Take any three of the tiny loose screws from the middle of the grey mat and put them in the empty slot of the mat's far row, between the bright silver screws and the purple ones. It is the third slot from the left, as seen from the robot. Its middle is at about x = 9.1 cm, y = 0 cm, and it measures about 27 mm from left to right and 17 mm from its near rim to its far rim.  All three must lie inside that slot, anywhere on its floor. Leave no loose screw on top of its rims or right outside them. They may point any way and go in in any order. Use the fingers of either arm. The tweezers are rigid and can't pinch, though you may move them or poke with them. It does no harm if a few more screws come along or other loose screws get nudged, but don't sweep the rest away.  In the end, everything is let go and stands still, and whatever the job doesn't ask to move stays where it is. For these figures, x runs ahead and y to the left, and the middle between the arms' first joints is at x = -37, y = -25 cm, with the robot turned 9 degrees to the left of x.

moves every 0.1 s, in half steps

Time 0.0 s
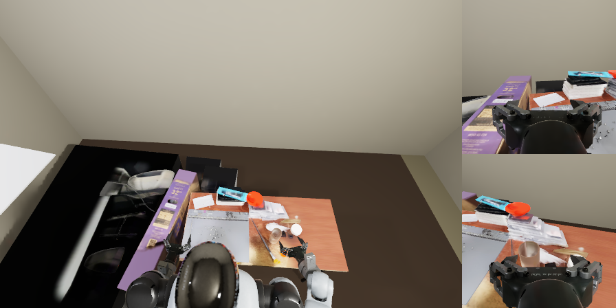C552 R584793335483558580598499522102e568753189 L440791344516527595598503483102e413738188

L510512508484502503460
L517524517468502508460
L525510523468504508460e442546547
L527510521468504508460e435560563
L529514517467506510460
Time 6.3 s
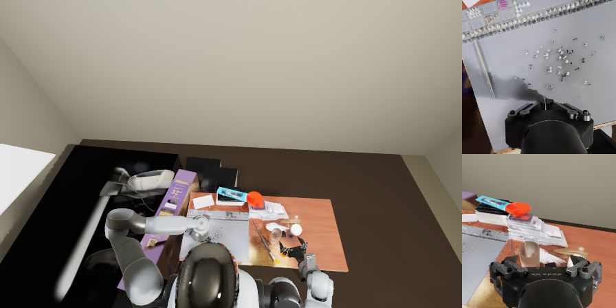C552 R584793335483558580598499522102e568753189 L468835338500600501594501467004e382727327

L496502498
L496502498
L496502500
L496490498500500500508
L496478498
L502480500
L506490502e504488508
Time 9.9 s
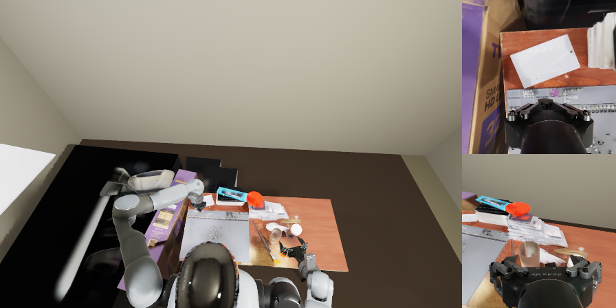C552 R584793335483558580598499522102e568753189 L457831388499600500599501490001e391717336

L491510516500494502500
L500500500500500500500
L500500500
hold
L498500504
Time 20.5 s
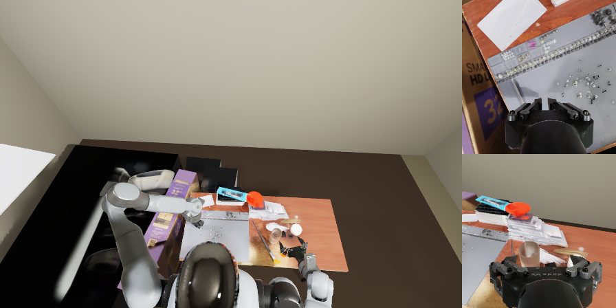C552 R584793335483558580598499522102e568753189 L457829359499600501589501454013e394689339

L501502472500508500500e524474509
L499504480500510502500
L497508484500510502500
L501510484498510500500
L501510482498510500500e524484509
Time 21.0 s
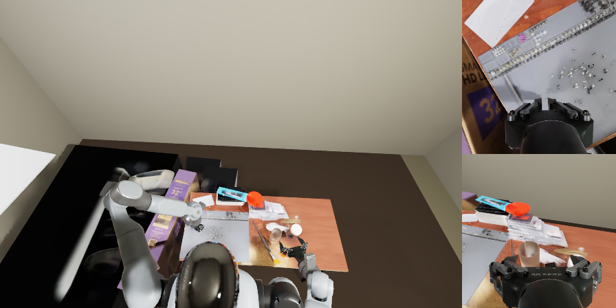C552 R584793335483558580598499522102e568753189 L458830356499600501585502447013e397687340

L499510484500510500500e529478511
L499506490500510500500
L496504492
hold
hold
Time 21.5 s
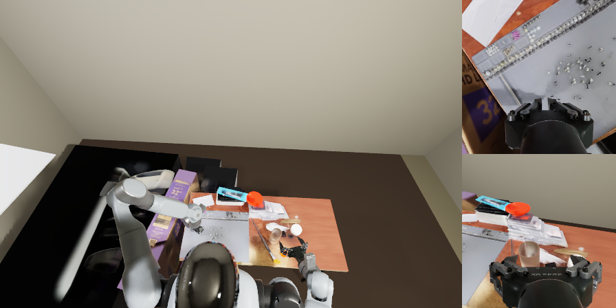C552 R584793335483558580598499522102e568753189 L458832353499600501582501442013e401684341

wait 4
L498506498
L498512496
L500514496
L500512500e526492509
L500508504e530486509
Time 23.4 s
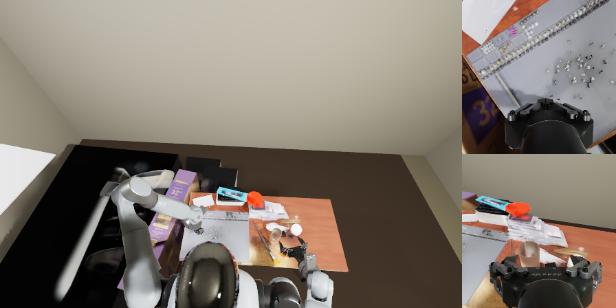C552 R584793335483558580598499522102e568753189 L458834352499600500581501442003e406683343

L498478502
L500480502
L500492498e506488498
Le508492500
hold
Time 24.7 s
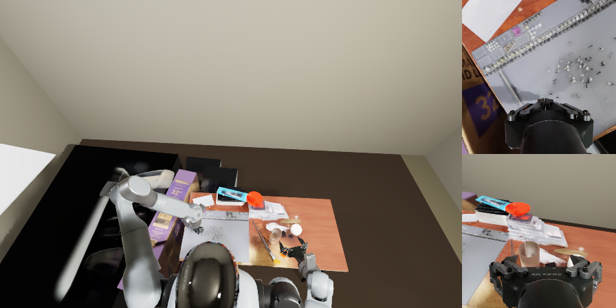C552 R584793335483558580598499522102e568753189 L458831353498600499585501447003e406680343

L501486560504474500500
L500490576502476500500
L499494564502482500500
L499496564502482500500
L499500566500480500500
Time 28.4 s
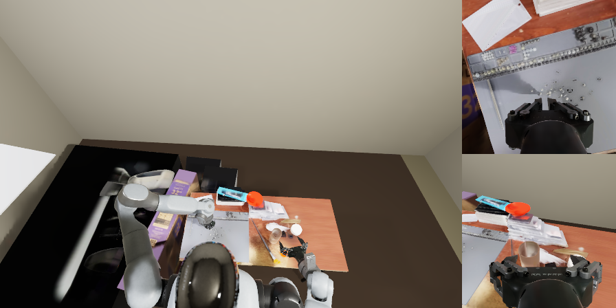C552 R584793335483558580598499522102e568753189 L473828357498600501595502468013e400699343

L520504457498510500500e496528498
L520504461498508498500
L520504461498508498500
L516504469500508500500
L513504475500506500500
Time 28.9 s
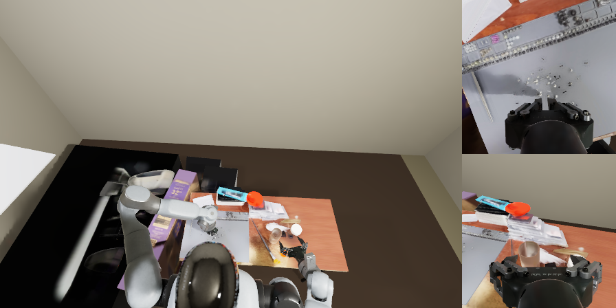C552 R584793335483558580598499522102e568753189 L477829350499600501593501462013e401703343

L507502484e498518498
L505504488500504500500e496520498
L507506488500506500500
L507508486500508500500
L507508486500508500500
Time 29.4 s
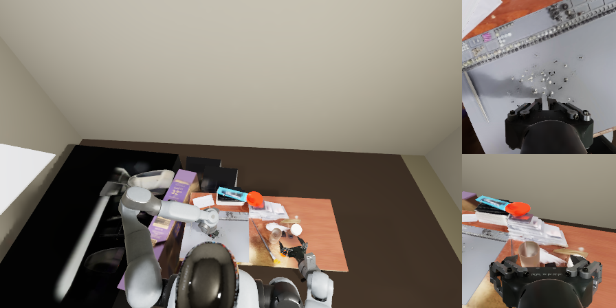C552 R584793335483558580598499522102e568753189 L479831346499600501591502457013e401706343

L507508482498506500500
L505506486498506500500
L502504492
L500502496
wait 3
L500506496
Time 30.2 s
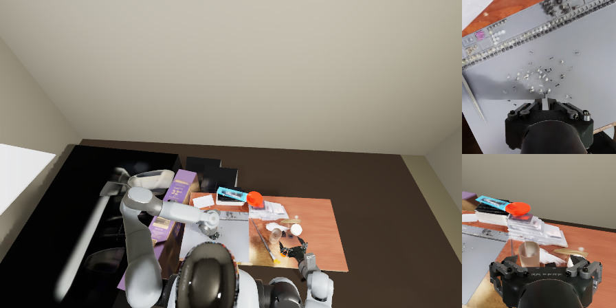C552 R584793335483558580598499522102e568753189 L480832344499600501589501455013e402707344

L500512496
L498514498
L498512502
L500508504
L500506504
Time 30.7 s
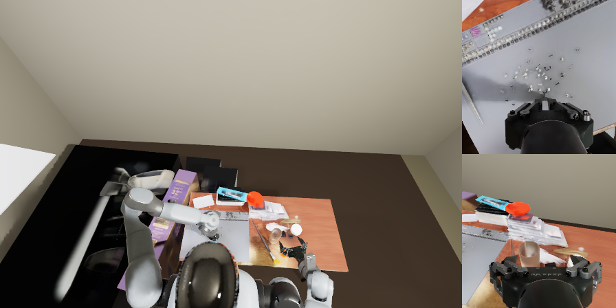C552 R584793335483558580598499522102e568753189 L479834343499600500589501454013e403708344

L500504504502498500495
L500504504502498500495
L500502502500500500495
L496502502500500502495
L498502504
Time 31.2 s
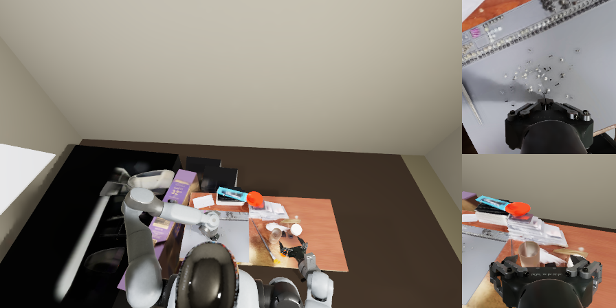C552 R584793335483558580598499522102e568753189 L480835344499600501589501454003e403708344

hold
hold
hold
L498488502500500500508
L498476502
L500480502
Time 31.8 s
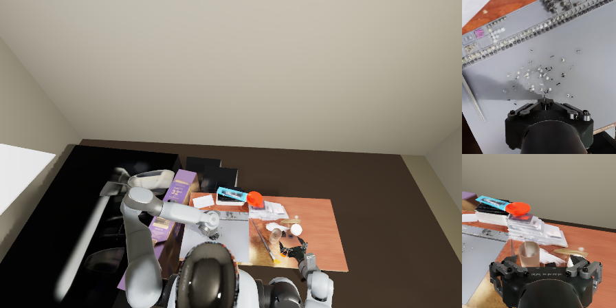C552 R584793335483558580598499522102e568753189 L479833344498600501589502455003e402707344

L504492500e494504498
Le494508498
hold
hold
hold
L496492510500492500500
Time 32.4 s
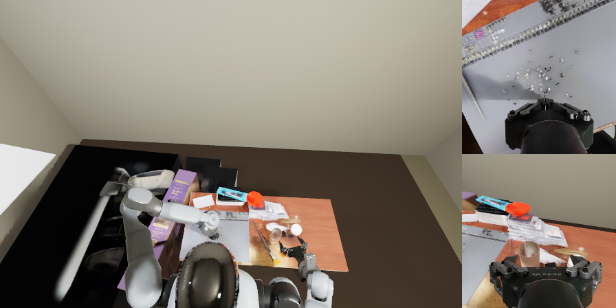C552 R584793335483558580598499522102e568753189 L479832344498600500589502455003e401708343

L491488520500486500500
L480486543500484500500
L469488561502484500500
L464492570502484500500e469502482
L467496566500486500500e473506485
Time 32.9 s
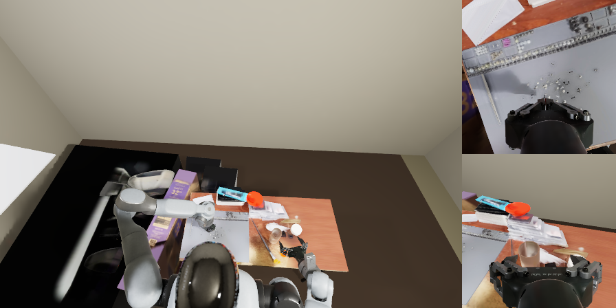C552 R584793335483558580598499522102e568753189 L472829356498600500594502467003e396706341

L471498559500488500500
L471498559500490500500
L467498564500488500500
L465498568502488500500
L465500568502488500500
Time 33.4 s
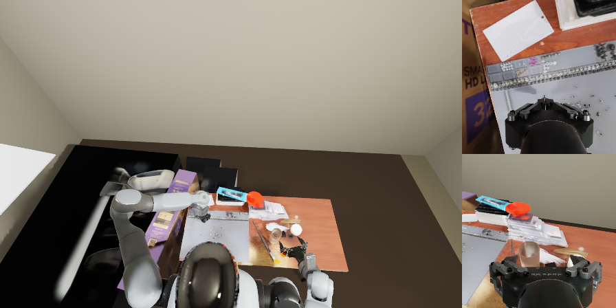C552 R584793335483558580598499522102e568753189 L464829370498600500597502475003e393706339

L464502570502486500500
L467502562502488500500
L473504551500488500500
L478508543500488500500
L482508537500490500500
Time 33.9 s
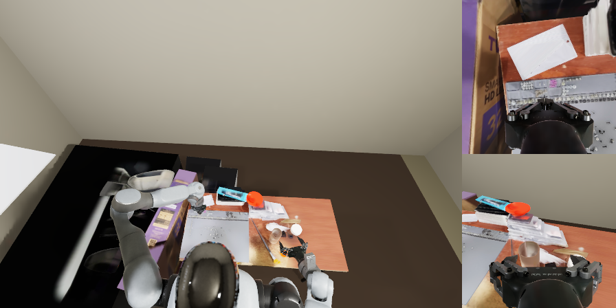C552 R584793335483558580598499522102e568753189 L457830383498600500599502485003e393706339

L487506527500494500500
L491506522500492498500
L493510516500492498500
L493510514500492500500
L493510514500492500500
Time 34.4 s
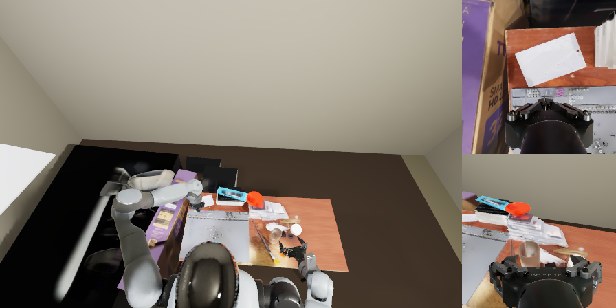C552 R584793335483558580598499522102e568753189 L455832387499600500600501491003e393708339

L498512510
L500514504
L502512500
L500508502
hold
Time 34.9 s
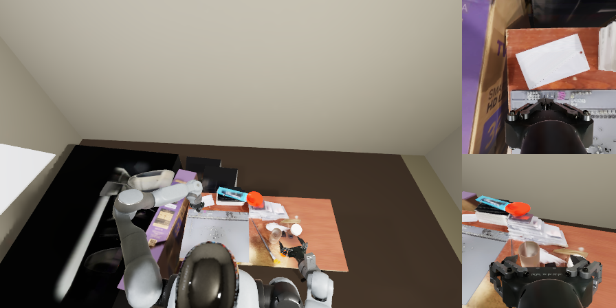C552 R584793335483558580598499522102e568753189 L454834388499600500600501493003e394709340

hold
hold
hold
L500500500500500500514
L500500500500500500506
hold
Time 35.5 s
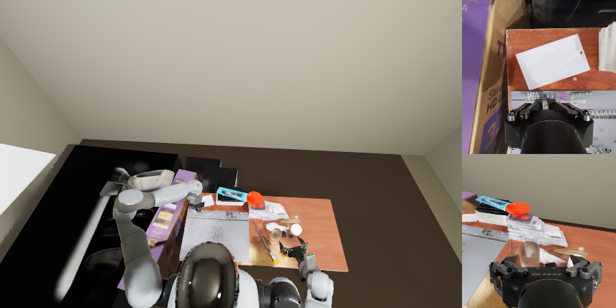C552 R584793335483558580598499522102e568753189 L454834388499600500600501493011e394709340

hold
hold
hold
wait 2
L500490500
L500482500
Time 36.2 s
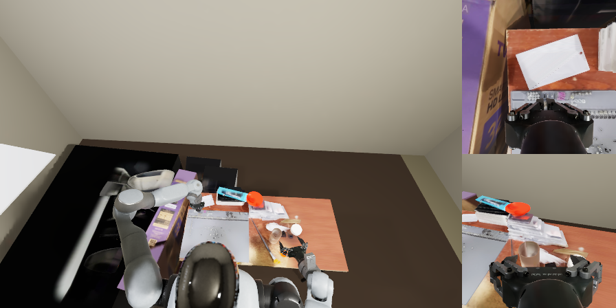C552 R584793335483558580598499522102e568753189 L454833389499600500600501493007e394708339

L500466500500500500524
L500454498500500500524
L502442490500500500540
L503438478500502500540
L503446472500502500540e467486478
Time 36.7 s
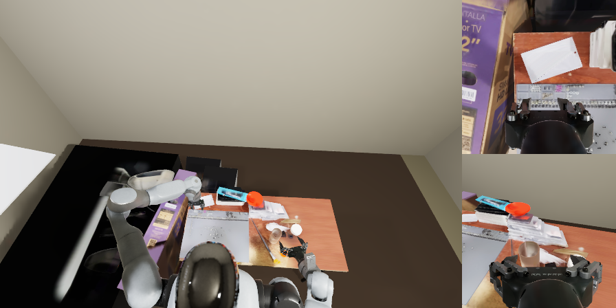C552 R584793335483558580598499522102e568753189 L453821386498600500600502493061e390702337

L502454468500500498540e467494478
L505476478500500498534
L502492492500502500521
L504498498500502500508
hold
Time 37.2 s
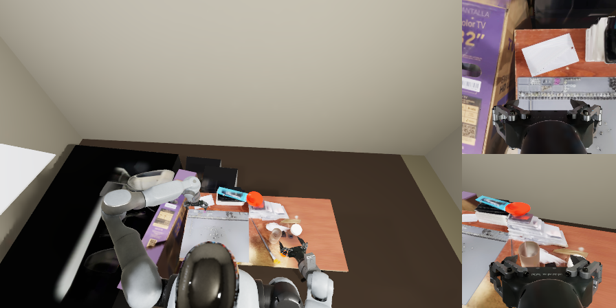C552 R584793335483558580598499522102e568753189 L454817383498600500600502493102e387702335

hold
hold
hold
hold
hold
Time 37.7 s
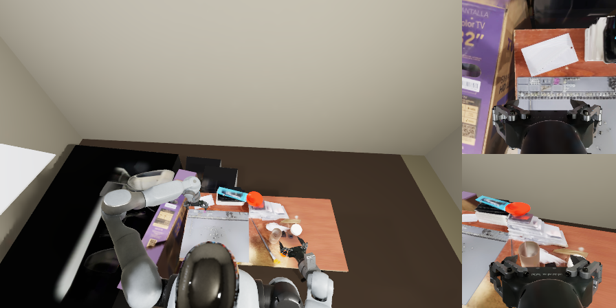C552 R584793335483558580598499522102e568753189 L454817383498600500600502493102e387702335

hold
hold
hold
hold
hold
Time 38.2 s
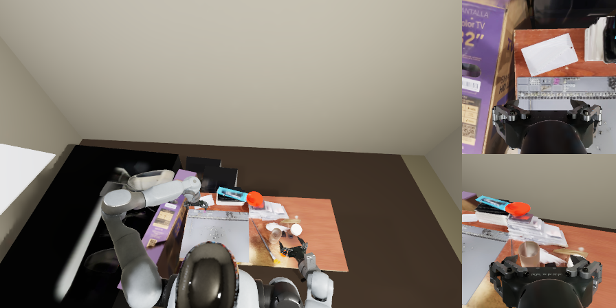C552 R584793335483558580598499522102e568753189 L454817383498600500600502493102e387702335

done
